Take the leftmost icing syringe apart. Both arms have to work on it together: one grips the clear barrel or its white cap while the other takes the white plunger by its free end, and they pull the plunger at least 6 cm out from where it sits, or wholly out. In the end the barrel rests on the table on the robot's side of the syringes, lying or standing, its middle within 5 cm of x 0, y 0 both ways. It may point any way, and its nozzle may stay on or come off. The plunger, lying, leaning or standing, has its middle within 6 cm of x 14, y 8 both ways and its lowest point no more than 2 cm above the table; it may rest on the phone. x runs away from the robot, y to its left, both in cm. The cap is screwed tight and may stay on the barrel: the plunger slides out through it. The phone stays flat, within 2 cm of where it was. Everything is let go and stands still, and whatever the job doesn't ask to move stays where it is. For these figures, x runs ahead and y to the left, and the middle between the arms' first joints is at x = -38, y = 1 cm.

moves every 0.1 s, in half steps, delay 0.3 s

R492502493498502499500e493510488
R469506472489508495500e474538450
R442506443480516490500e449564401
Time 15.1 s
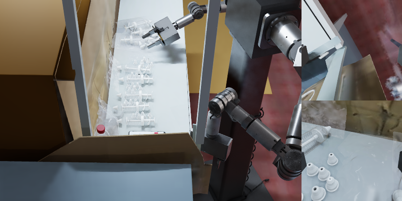C545 R493872730412537471468499595081e632848785 L554870530498600497587500450080e617814487

R421496411473520487500e422578359
R408476384465522485500e399572331
R404452362459522483500e381554315
R414430356460520486500e381528321
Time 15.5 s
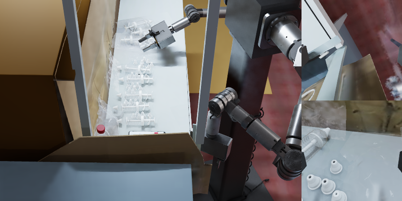C545 R486875724412541475477509597081e626854773 L554870530498600497587500450080e617814487

R428414361464516489500e391504337
R451420387471510491500e415490374
R470440426480504496500e446488423
R486468464492500500500e475494465
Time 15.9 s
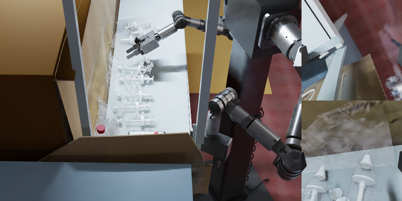C545 R469868699414547479496536593081e606864740 L554870530498600497587500450080e617814487

R495488488
R497494495
R499496496
R499496496
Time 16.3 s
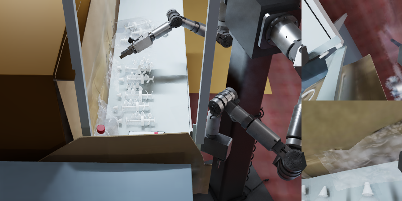C545 R464859686415547476501546589081e595863724 L554870530498600497587500450080e617814487

R499496498
R497496497
R497496495
R499494496
R499496496
R499496496
R499496496
R497496497
R497496497
R498498479496498499500e490500493
R498500430490490493500e471498485
R502500371485482487500e444496477
R509498321483476482500e422494468
R524496286482468478500e403486462
R541498278487466473500e388476457
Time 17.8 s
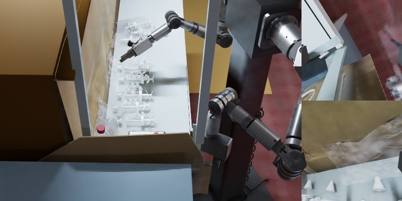C545 R464861673420551469499551586081e589862722 L554870530498600497587500450080e617814487

R553506294498470472500e381466453
R557510323510474474500e375454451
R550522365522480477500e376442454
R531528411529490482500e385436458
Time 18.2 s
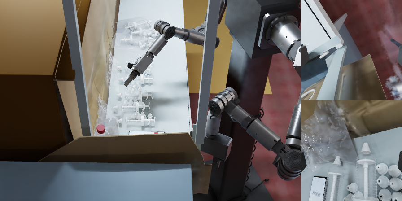C545 R474865629442563448494560580081e569858714 L554870530498600497587500450080e617814487

R510526455531498487500e395430461
R487520488532506491500e409432468
R474514509528510496500e429438474
R470504516523510501500e447450482
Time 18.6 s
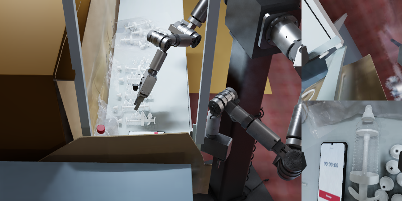C545 R483873610458581458498545589081e548847706 L554870530498600497587500450080e617814487

R478496512514506502500e468468488
R489492503e487486496
R496494499
hold
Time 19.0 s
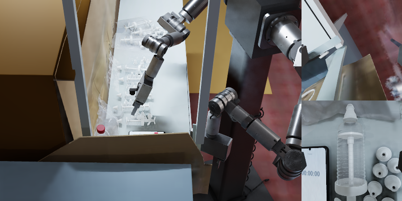C545 R478876612458587475505530595081e536837702 L554870530498600497587500450080e617814487

hold
hold
hold
hold
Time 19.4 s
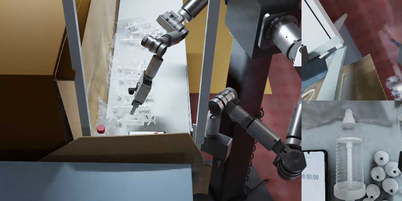C545 R478876612458587475505529595081e535836702 L554870530498600497587500450080e617814487

R497510495500500500471
R494518492498500499471
R494520492500498500490
R494522492
R494522494
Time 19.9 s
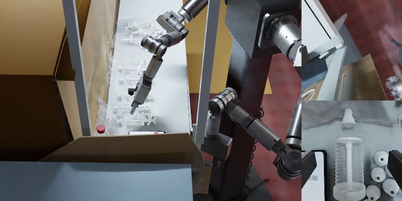C545 R478877612458587475505529595057e535836701 L554870530498600497587500450080e617814487

R494522494
R492522493
R490522493
R489522495e491494501
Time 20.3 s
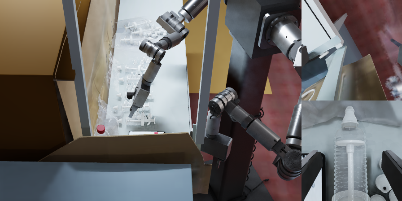C545 R476882610458587475505529595052e535836701 L554870530498600497587500450080e617814487

R491520495e491496503
R487518496
R491520495
R494510498500500500460
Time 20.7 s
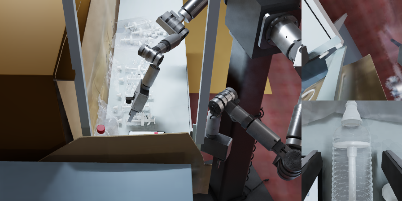C545 R475887608459588475504529596052e535835700 L554870530498600497587500450080e617814487

R500502500498500499460
R500500500498500499462
R498500499500500500462
R500500500500500500462
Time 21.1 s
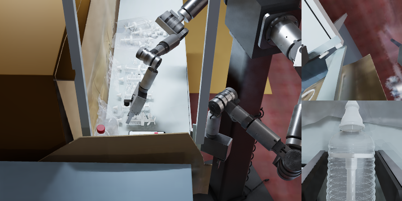C545 R473889607458587475504530595038e534834700 L554870530498600497587500450080e617814487

R500488500
R500480500
R500476500
R500474500
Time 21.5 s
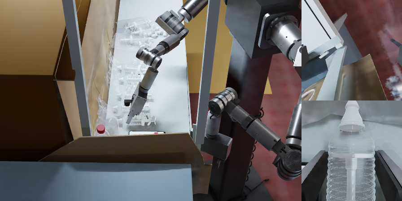C545 R474889607459587474504530595038e534834700 L554870530498600497587500450080e617814487

R502474501
R501474502
R503474503
R503474503
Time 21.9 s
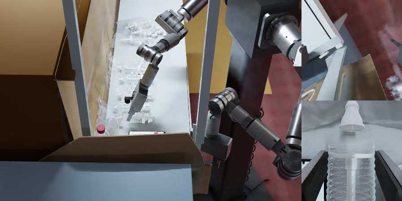C545 R474884607459587474504530595038e534834700 L554870530498600497587500450080e617814487

R503474505
R503474505
R501486502
R500496500
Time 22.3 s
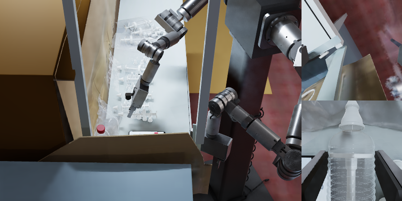C545 R475878608459587474504530595038e533833700 L554870530498600497587500450080e617814487

hold
hold
R502500501500502500490e501500498
R508500507500508500490e502502501
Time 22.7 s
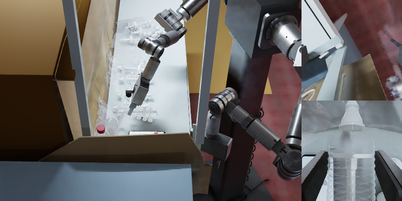C545 R475876608459587474504530595038e532833700 L554870530498600497587500450080e617814487

R517498514500514500490e503504503
R524500518498520499490e505508504
R531500522498526501490e506512506
R538500526497528503490e508514507
R542498527495530503490e508514507
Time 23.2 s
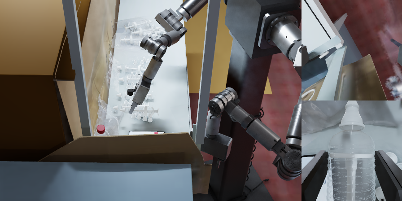C545 R478875610457587477512531594038e533833700 L554870530498600497587500450080e617814487

R545498531494534505490e510514507
R545498531492534506490e510514507
R547498531492530506490e510516509
R543498530492528506490e508514509
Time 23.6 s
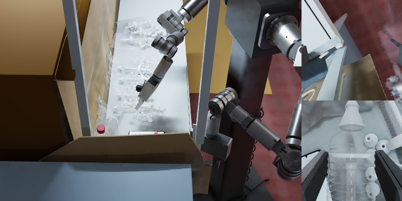C545 R487875618450586487537535586038e534836702 L554870530498600497587500450080e617814487

R538498526492526506490e508512507
R531498522492522506490e506510506
R524498516493514504490e505508506
R514500510497508503490e503506505
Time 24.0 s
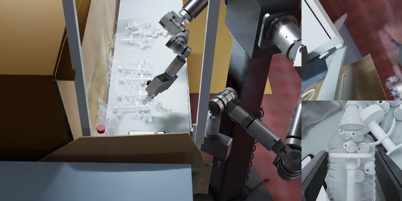C545 R496874624444583493554542573038e536839703 L554870530498600497587500450080e617814487

R505502504e502502501
hold
hold
hold
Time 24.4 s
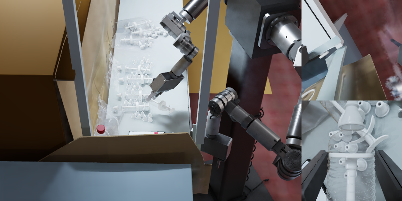C545 R499874627442581495558546567038e537840704 L554870530498600497587500450080e617814487

hold
L495504511503498503500e499508504
L480518544510494507500e497528516
L465536587519488514500e496556532
L454544628531480520500e501582551
L452544663544474522500e512602569
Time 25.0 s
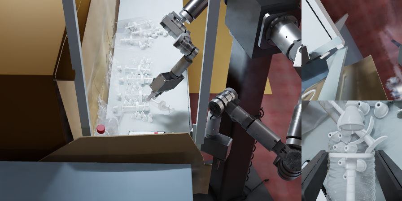C545 R499874627442581495558546567038e537840704 L552871533495600500588504452080e617818489

L454536685552466520500e525616589
L459520695561458519500e544622608
L467500682567452514500e564618620
L472484659570448511500e581606632
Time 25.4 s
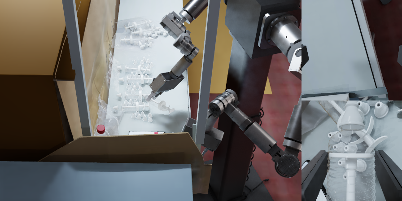C545 R499874627442581495558546567038e537840704 L539879564475593525592531477080e621835502

L476474625569446507500e592588635
L483472589565444501500e599570635
L490476553557448497500e593548625
L495482530547456498500e584530609
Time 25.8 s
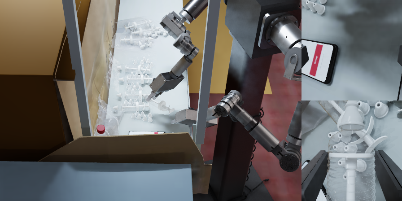C545 R499874627442581495558546567038e537840704 L530875596449569551586539533080e634856526

L499490510535466496500e565516583
L503498505520482496500e537506549
L503502503507494498500e517502520
hold
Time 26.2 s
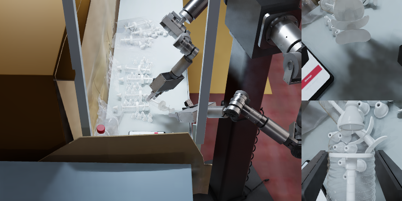C545 R499874627442581495558546567038e537840704 L527870603432551552569520570080e649864547

hold
hold
hold
L494502506502500501478
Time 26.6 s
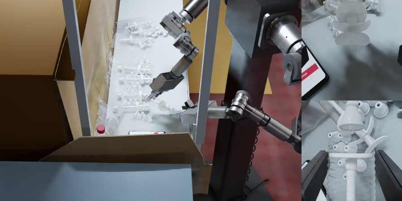C545 R499874627442581495558546567038e537840704 L527870603431550552567518572080e653865552

L486506510502500501478
L484508512500500500494
L482508511
L483508514
L483508514
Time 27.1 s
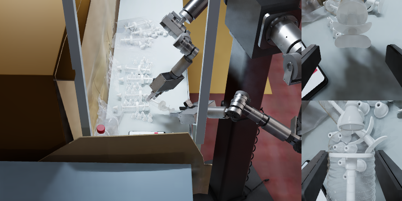C545 R499874627442581495558546567038e537840704 L525871604430550552566517573058e652865553

L484508512
L484510512
L484510512
L486508510
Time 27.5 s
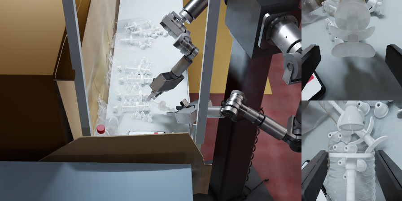C545 R499874627442581495558546567038e537840704 L522873607430549552566517573058e649866555

Re508506500 L492504506500500500460
Re508506500 L497502503500500500460
L499500502500500500461
L500498500500500500462
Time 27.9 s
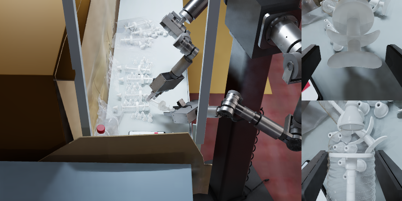C545 R499875627441581496559546567038e537840704 L519874609430549552566517573039e647866556

L500500500500500500462
R494500505 L506500494
R489500509 L512500487
R483500514 L517500484
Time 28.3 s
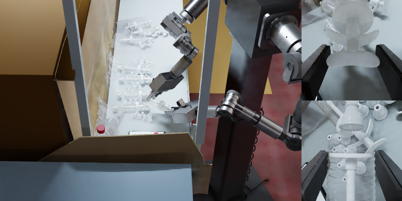C545 R499875627442581496559546567038e538841704 L519874609430550552566517573039e647866556

R480500517 L520500481
R480500519 L520502481
R482500517 L520502481
R488500511 L514502488
R489498509 L512500487
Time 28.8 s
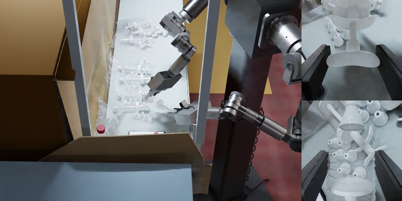C545 R496874630442581495559546567038e536841706 L523874606430549552566517573039e650866554

R488496511 L514498488
R488498511 L514498488
R486494512 L515494486
R483488514 L518488483
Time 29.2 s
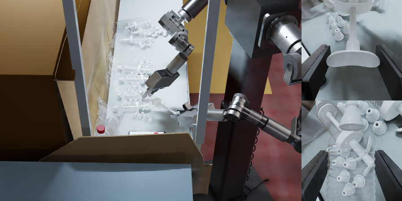C545 R494874632442581495559546567038e535842709 L526874603430549552566517573039e654865551

R483484514 L518486483
R483486514 L517488484
R483486514 L518488483
R483486516 L518486483
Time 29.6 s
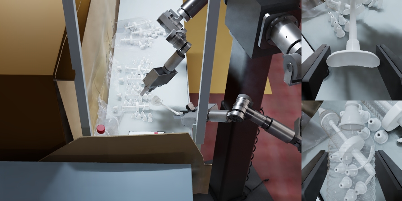C545 R491872634442581495558546567038e533841711 L529872600430549552566517573039e657864549

R489490509 L510494488e510498501
R495496503 L503498497e504500507
hold
hold
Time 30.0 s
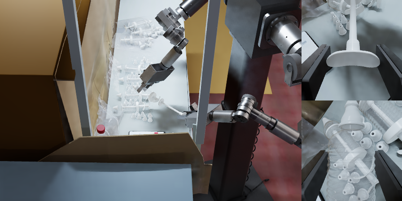C545 R488870637442581495559546567038e531841712 L533869596430550552566517573039e659863547

hold
R508504507 L494504494501498498490
R517508512501498498490 L488506486501494496490
R521510513503498497490 L484506483502492494490
R521510515 L484506483502490492490
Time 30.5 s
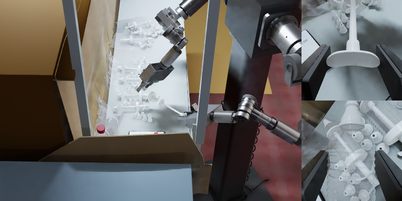C545 R488869637442581495558546567038e531841713 L533870596430550552566517573039e659863548

R524510511503498497490 L482506484502490494490
R524512510 L481506486504492495490
R524510505503500497490 L481506488502492494490
R524510503504498495490 L478506489502492494490
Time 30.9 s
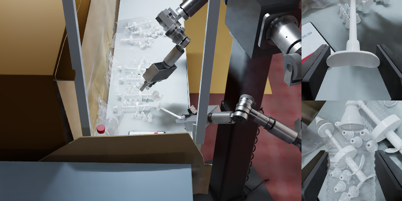C545 R492871640443582496558544568038e531842714 L530871593430552548562513577039e657864549

R525510499503498497490 L478506495502492494490
R526510497503500497490 L476508495502492494490
R527508494503498497490 L475508501501494496490
R526508491503498497490 L475508501501494496490
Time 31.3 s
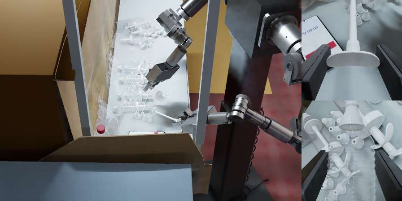C545 R497874642446584498559540570038e533844714 L525873590429555544557508582039e652865552

R524508489505498497490 L478506504503494497490
R525508487 L477506506501496496490
R525508487503498497490 L477508506501496496490
R524508489504498495490 L475506505501494496490
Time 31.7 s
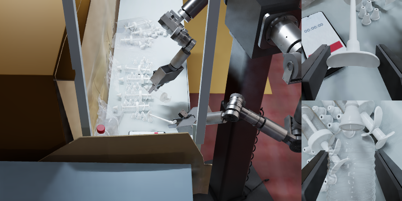C545 R502876640448585500559536572038e535844711 L521875590429557541553505584039e647866555

R522508488 L477508506501494496490
R524510489503498497490 L475508505501496496490
R524514491 L478510504501496496490
R521514492502500499490 L478510504
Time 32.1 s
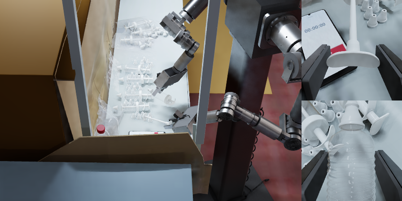C545 R507877638450586501559534573038e538844708 L516877591429559539550503587039e643866558

R521518494 L479512506502496499490
R519518493502498499490 L480514504
R518522495 L484516504501498498490
R518522497 L485518502
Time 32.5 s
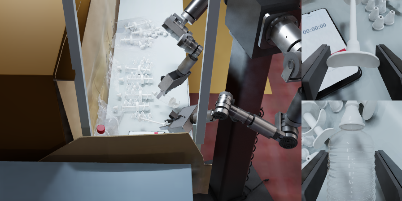C545 R511880637451587503560531574038e540844706 L512879592430560537548502588039e639867560

R517524499 L485520502501498498490
R515526500 L487522500
R510524501 L492520500
R510522501 L494518500e498498485
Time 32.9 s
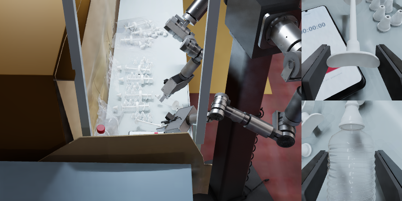C545 R515885636451587503559530575038e543846706 L508884592430561537546500589039e637867561

R506512502501500498514 L496510499500500500517e498498485
R502504501501500498514 L499504498498500499517
R500500500500502500511 L500500500500500500513
hold
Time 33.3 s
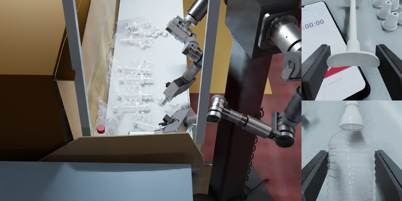C545 R517888636451587503559530575039e545847707 L506886593429561537546500589040e636867561

hold
hold
R501490502498500501500 L506492495
R501478502497500503500 L511484493
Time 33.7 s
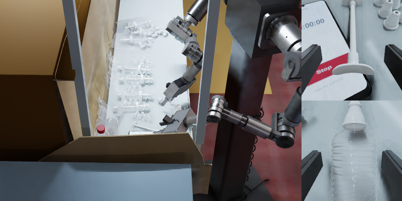C545 R517889636452588504559529575051e545847707 L506887593430561536546500589056e636866560

R501474502497500503500 L512480493500500500525
R501474502495500503500 L512478493500500500525
R501474502494500505528 L512478493500500500507
R501474502494500505528 L513478491
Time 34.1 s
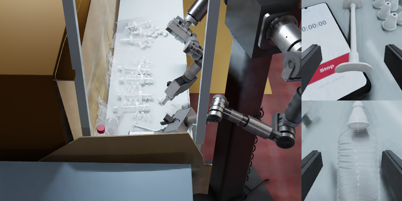C545 R518886635451587502559531575051e545847707 L507884592430561537546500589064e637866560

R501474502495500503510 L513478491
R501474502495498503500 L511478491
R501474502496500505500 L512478493
R501472502496500505500 L512478493
